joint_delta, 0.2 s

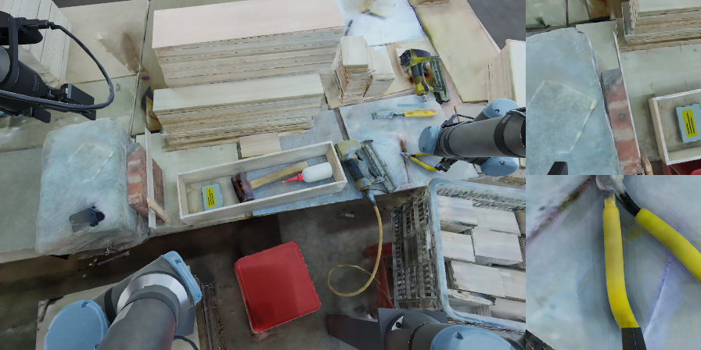R joints -100 -134 -107 -30 89 -61, 551 -574 45, 1 0 -100, 77 -64 1, 1. L joints -54 -64 -115 -78 84 30, 387 418 500, 26 2 -96, 10 -99 0, 87. Camera 72 4 938, 42 5 -90, 6 -100 -3

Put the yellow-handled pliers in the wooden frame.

R505513502486499465540 L500500500500500500501
